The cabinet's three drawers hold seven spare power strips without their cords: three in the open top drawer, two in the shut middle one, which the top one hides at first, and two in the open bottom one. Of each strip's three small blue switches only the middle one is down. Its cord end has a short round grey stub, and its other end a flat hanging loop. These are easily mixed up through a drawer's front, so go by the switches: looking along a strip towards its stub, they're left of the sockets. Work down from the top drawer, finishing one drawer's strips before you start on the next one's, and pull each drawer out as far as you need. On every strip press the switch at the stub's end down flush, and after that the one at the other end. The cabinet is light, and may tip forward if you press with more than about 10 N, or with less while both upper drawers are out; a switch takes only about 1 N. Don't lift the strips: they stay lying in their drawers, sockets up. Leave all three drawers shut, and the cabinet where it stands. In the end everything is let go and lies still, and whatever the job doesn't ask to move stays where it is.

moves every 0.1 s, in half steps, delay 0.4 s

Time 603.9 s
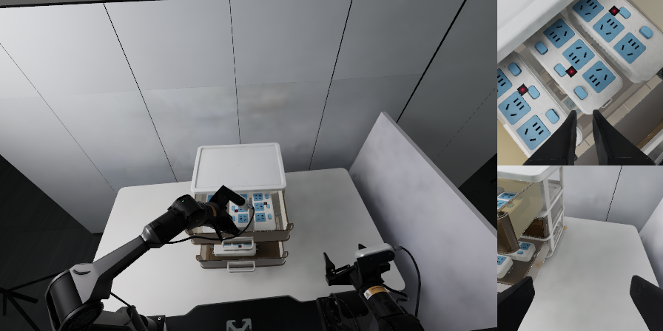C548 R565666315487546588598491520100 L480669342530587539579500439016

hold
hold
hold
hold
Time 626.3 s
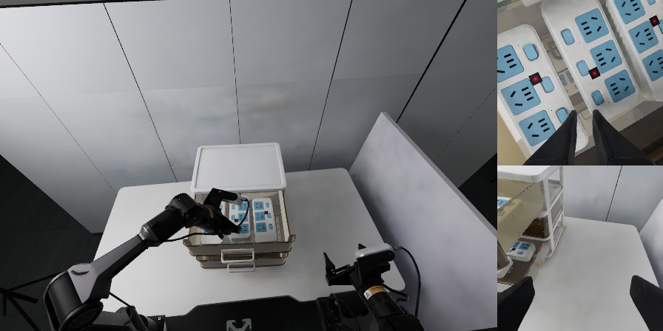C548 R565666315487546588598491520100 L476672336526592528591486461015

L496488504
L498490504
L498492502
L498494502
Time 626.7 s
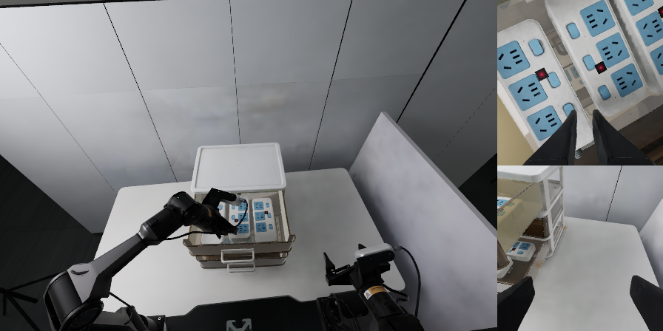C548 R565666315487546588598491520100 L475672336525593526591487460015

L498498502
hold
hold
L496512502498500502500
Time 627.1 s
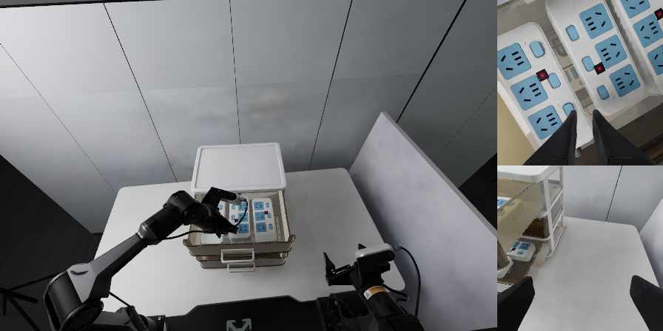C548 R565666315487546588598491520100 L475671336525593527591488460015

L494526504494498506500
L496532502494498506500
L498534500491500507500
L498530498494500506500
L498526498494500506500
L498520496
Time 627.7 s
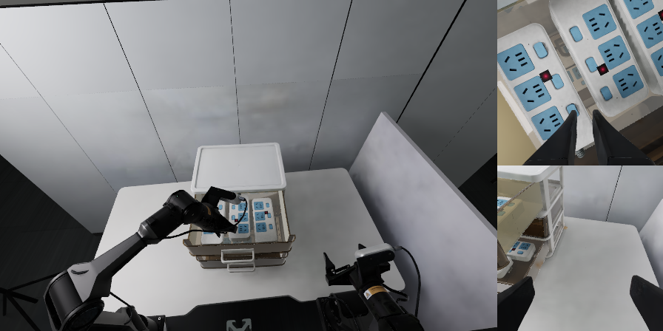C548 R565666315487546588598491520100 L474671337524594526591488460015

L498518496
L498514496
L498514496
L498514496
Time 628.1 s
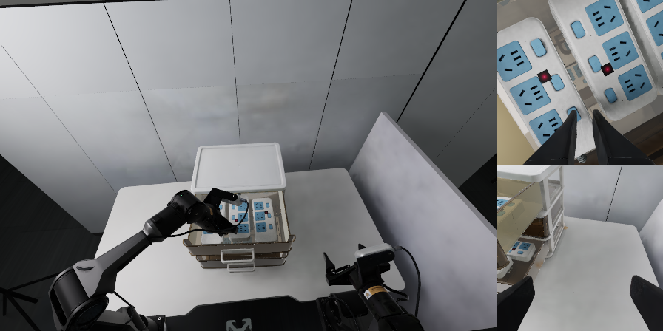C548 R565666315487546588598491520100 L474674337521595524591490460015

L498514496
L498512496
L500508498
L500506498
hold
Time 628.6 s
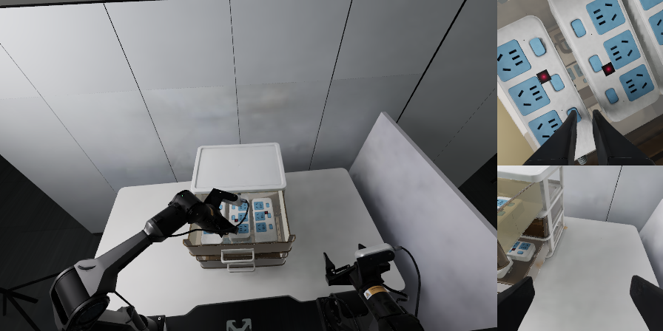C548 R565666315487546588598491520100 L474675337521595524591490460015

hold
hold
hold
hold
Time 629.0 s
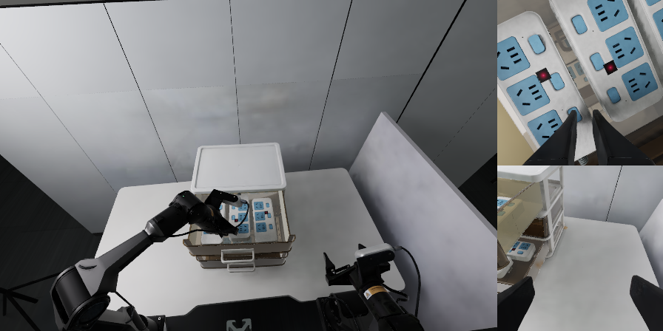C548 R565666315487546588598491520100 L474676336520595523591490460015

L500470500507500492500
L500440500515500485500
L500444502515498487500
L500456506513498491500
L498472532518488499500
L492476554526480506500
L485478593541466513500
L481484621551458520500
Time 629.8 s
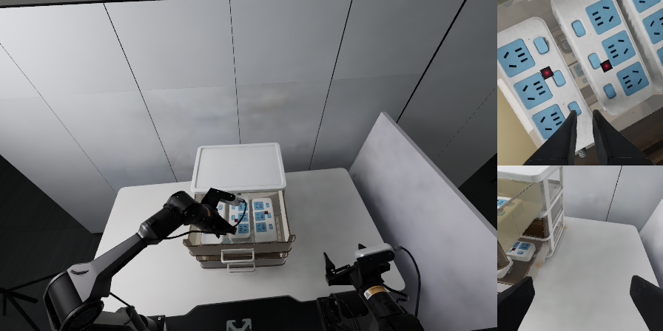C548 R565666315487546588598491520100 L473672336523594526591489460015

L483488611549464518500
L487486589541472513500
L498482550528486504500
L504480524516494499500
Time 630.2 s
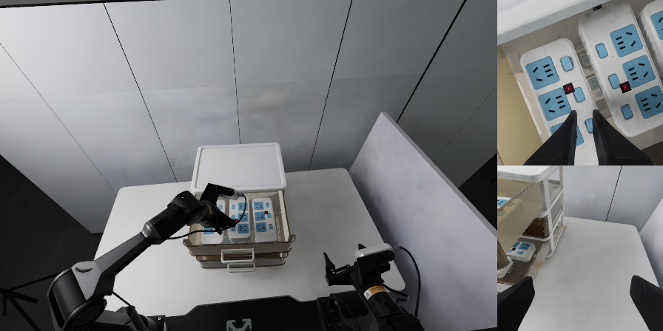C548 R565666315487546588598491520100 L470672345512591541596501471015

L507482509508498497500
L508484505504500496500
L508486503504500496500
L508486503504500496500
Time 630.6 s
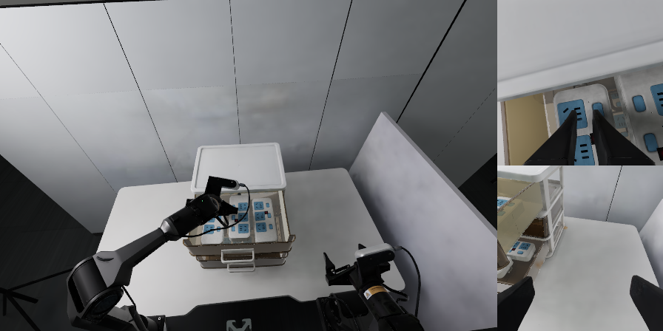C548 R565666315487546588598491520100 L467673359496582558598514487015

L506486502
L504486502
L502490502
L502494502
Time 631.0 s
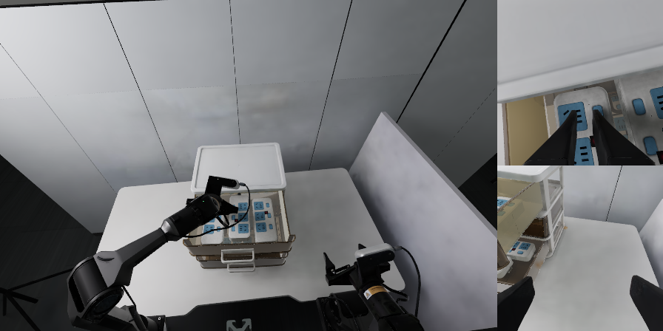C548 R565666315487546588598491520100 L467673359496581558598514488015

L500496500
hold
hold
hold
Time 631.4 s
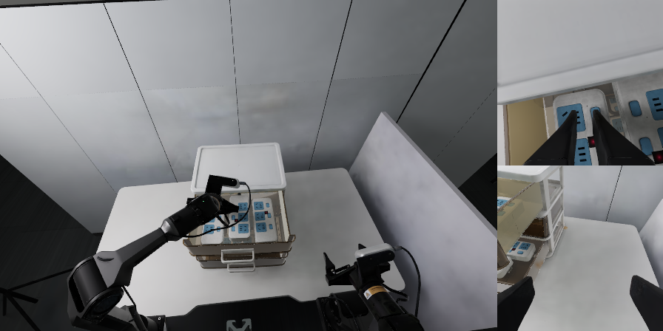C548 R565666315487546588598491520100 L468672360497580559598513488015

L500510498498502502500
L500522496496502506500
L500528496494502506500
L498534496493500508500
L498536496493500508500
L498534496493500508500
L496526498494500506500
L496522498496500506500
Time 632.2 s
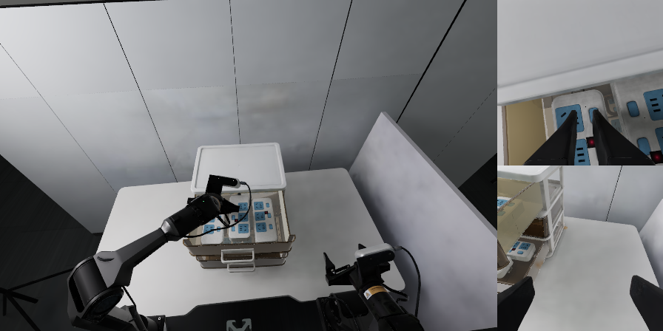C548 R565666315487546588598491520100 L468672360497580560598513487015

L496520498496500506500
L496520498496500506500
L496520498496500506500
L496516496
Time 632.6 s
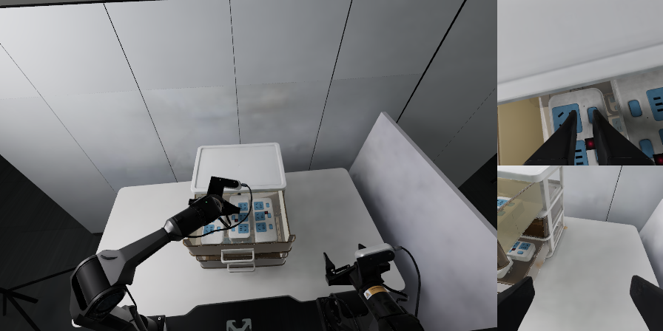C548 R565666315487546588598491520100 L469674359496581559598514487015

L496510498
L496508498
L496506498
L498506498
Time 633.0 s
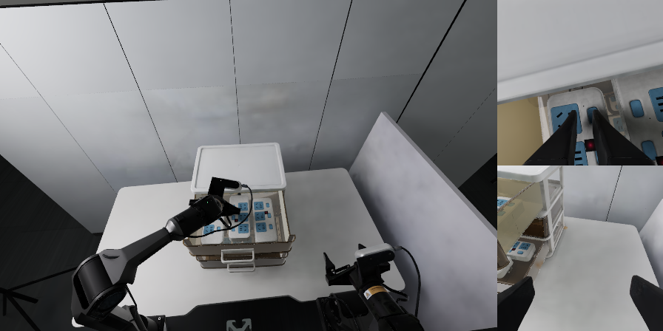C548 R565666315487546588598491520100 L469675359495581558598515487015

L498504498
hold
hold
hold
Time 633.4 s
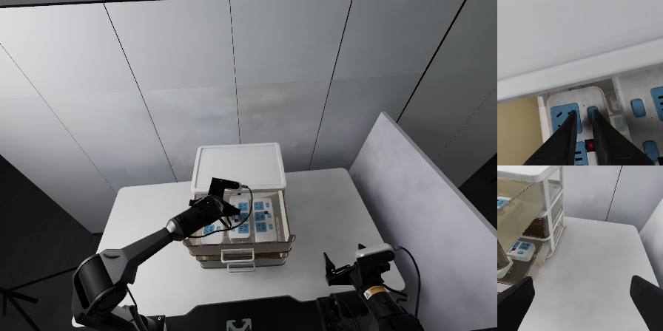C548 R565666315487546588598491520100 L468676359494582558598516487015

L498472498504500494500
L498442498511500487500
L498438496511500487500
L500440496511502487500
L504450478509506487500
L507456460507508487500
L510442429510516481500
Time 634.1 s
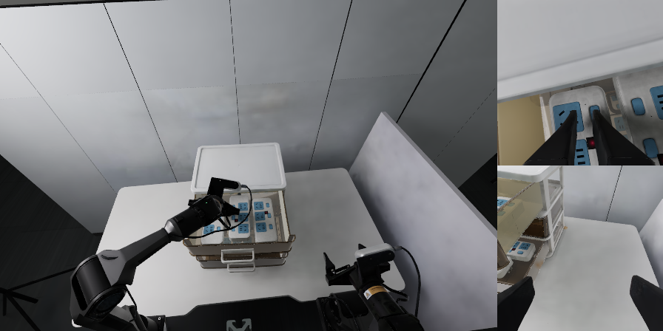C548 R565666315487546588598491520100 L468674359495581559598515487015

L509428406512522475500
L511424386513524465500
L511426379511526457500
L512446371502524446500
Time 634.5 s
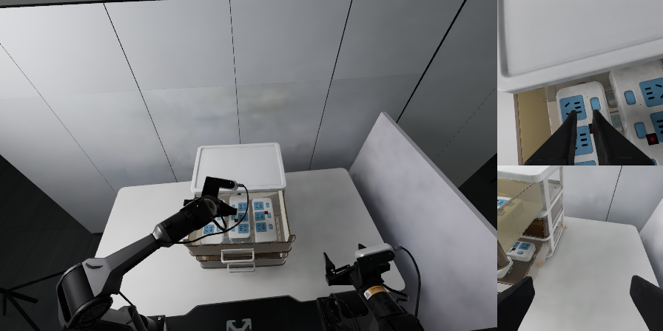C548 R565666315487546588598491520100 L467668355501579562598511484015

L512462365493522439500
L512488373485518441500
L511506385478516446500
L510536429478506470500
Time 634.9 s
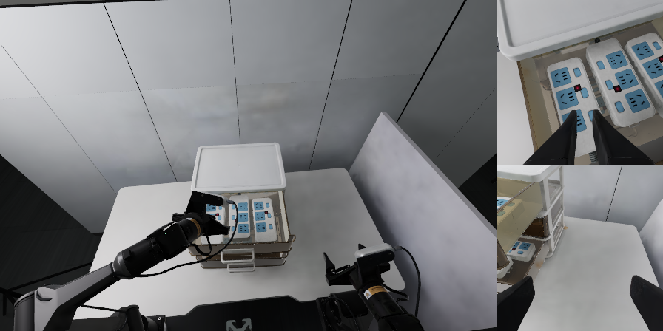C548 R565666315487546588598491520100 L468658336521574564596497471015

L509558467479498490500
L507556492484494503500
L508548503488494505500
L510522505494496500500
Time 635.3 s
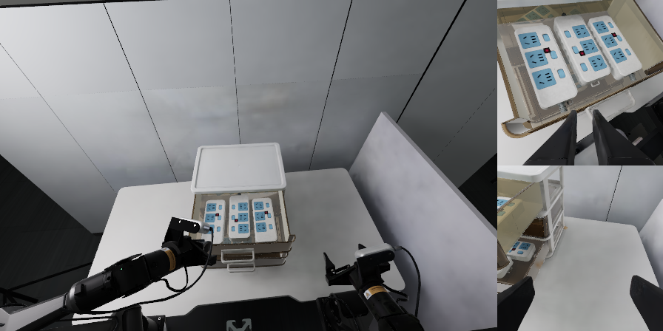C548 R565666315487546588598491520100 L469659316546570555588470464015

L508504503496496496500
L508494503498498494500
L508488503499498492500
L508488503501498492500
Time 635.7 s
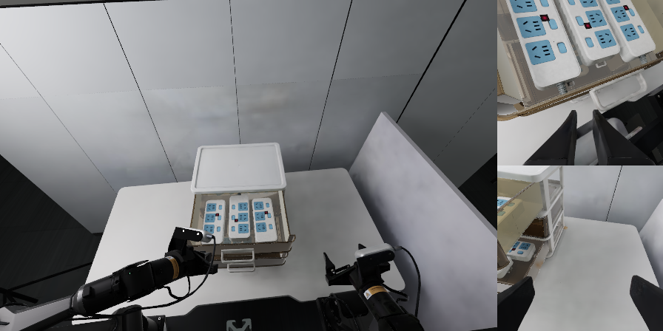C548 R565666315487546588598491520100 L468669313543576550590470468015

L508488503501498492500
L508490503500500494500
L506492502
L504492500
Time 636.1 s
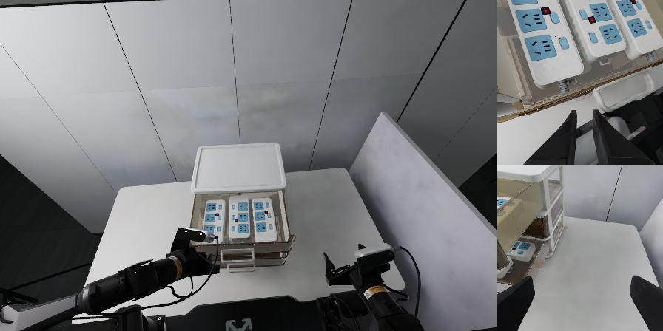C548 R565666315487546588598491520100 L469670313541577549591471470015

L502494500
L502494500
L502496500
L502496500
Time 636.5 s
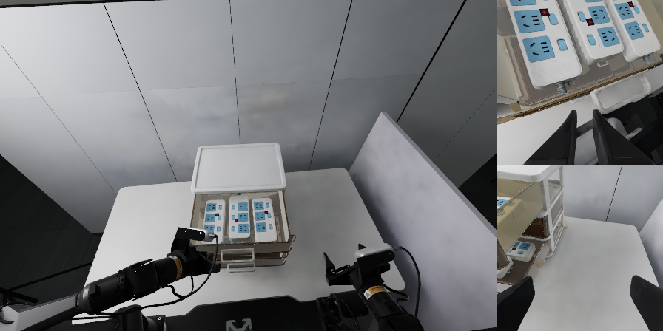C548 R565666315487546588598491520100 L469670313543576549590469470015

hold
hold
hold
hold
L498500520500492500500
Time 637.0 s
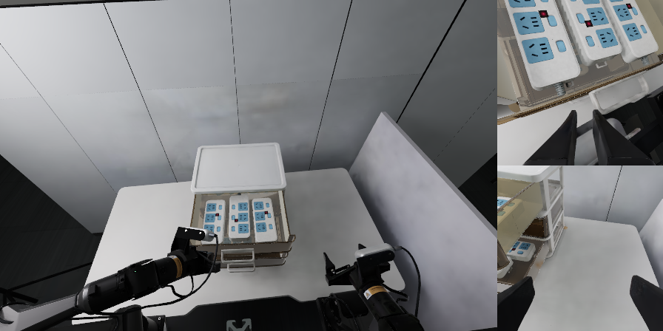C548 R565666315487546588598491520100 L470669313543576549590468470015

L497500538500486502500
L497500568502480498500
L497500588506478494500
L497498616513476491500
L496498634515476491500
L495496636517480491500
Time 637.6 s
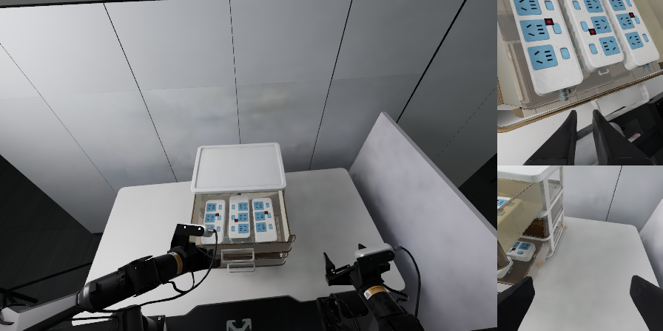C548 R565666315487546588598491520100 L469668317542575551591467474015

L496496634519484491500
L497496614515488493500
L497494596513490493500
L498496574508492497500
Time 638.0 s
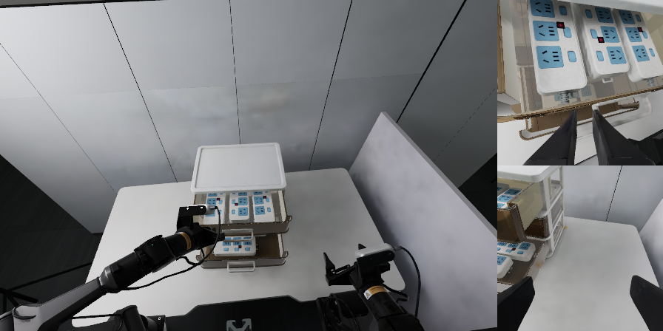C548 R565666315487546588598491520100 L469669336536571560593465486015

L499496560506494496500
L498496548
L499496540
L500496526
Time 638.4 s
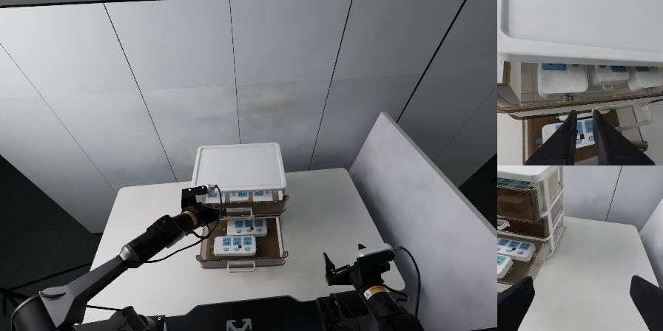C548 R565666315487546588598491520100 L468669354534565568592463490015

L499498514
L499498508
L497498508
L497498508
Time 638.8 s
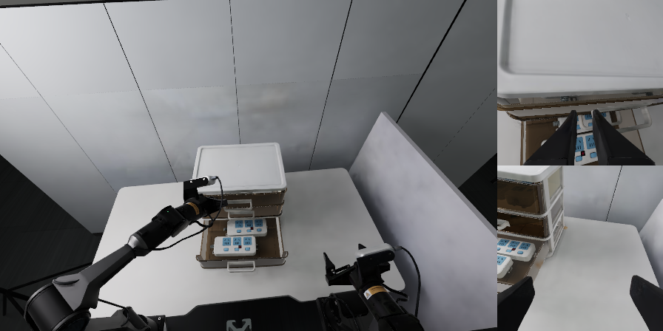C548 R565666315487546588598491520100 L468669362533564570592462491015

L497498508
L497498508
L497498508
L499498508
L499498508
L498498506
L497498508
L499498508
L499500484501500492500
L501504462501500482500
L505520434497494460500
L511534409491490441500
L516548421481482428518
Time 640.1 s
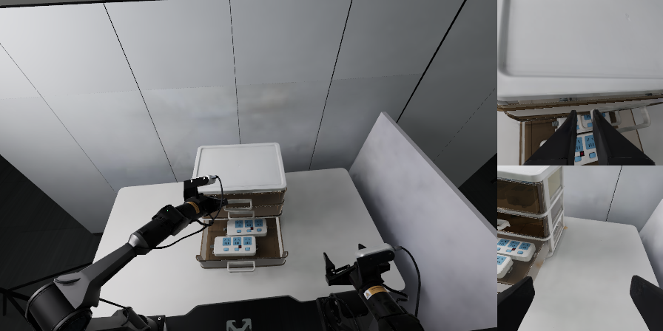C548 R565666315487546588598491520100 L469669362534564569592461491015

L525554440478478422518
L527558464474472420509
L528560478472468422500
L527568488472466424500
